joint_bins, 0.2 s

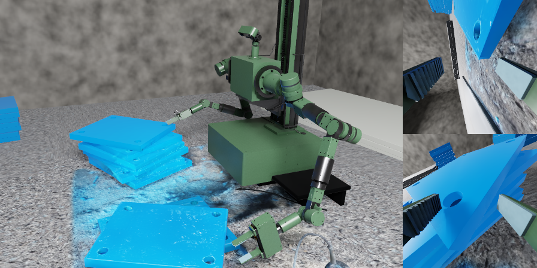R joints 70 -81 -74 -126 26 40 7, 397 -394 245, 93 1 -37, -11 -94 -31, 86. L joints 20 7 47 -69 97 47 -110, 462 819 149, 94 3 -33, -33 -1 -94, 80. Camera 938 1742 965, -32 -88 -34, -94 34 0

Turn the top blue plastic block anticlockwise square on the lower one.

128 128 128 128 128 128 128 255 139 142 133 140 114 139 127 236
